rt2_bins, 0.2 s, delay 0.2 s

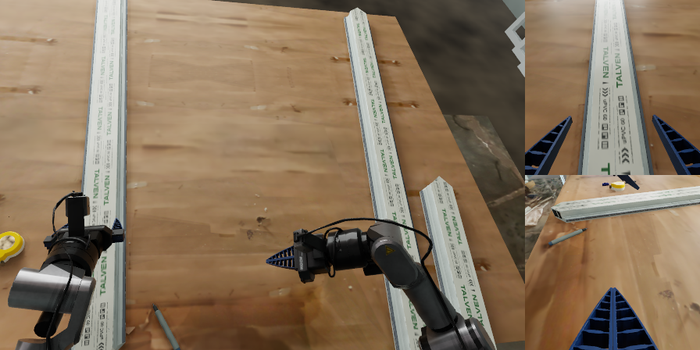R 425 26 105, 7 83 -55, 100 -9 0, 0. L 541 460 92, 78 7 -62, 8 -100 0, 101. Camera 145 203 941, 53 -18 -83, -9 -98 15

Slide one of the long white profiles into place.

0 130 149 123 128 128 128 255 136 129 121 128 128 128 0
